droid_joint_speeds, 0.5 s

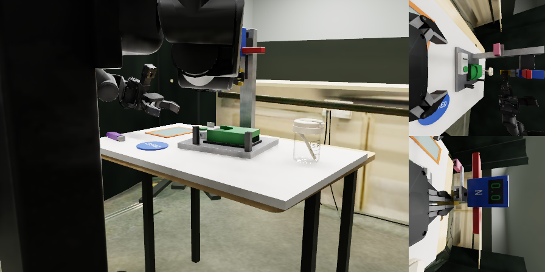R joints 31 -24 33 -121 -2 -6 -30, 323 -76 225, 98 17 -12, 18 -98 0, 9. L joints -10 51 -50 -65 34 -38 -53, 311 207 90, 15 -93 -35, -99 -17 1, 106. Camera -553 -718 276, 73 65 -21, 67 -75 0

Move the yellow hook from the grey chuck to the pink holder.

[0.08, -0.04, 0.00, -0.04, 0.03, -0.05, -0.02, 1.00, 0.00, 0.00, 0.00, 0.00, 0.00, 0.00, 0.00, 0.00]
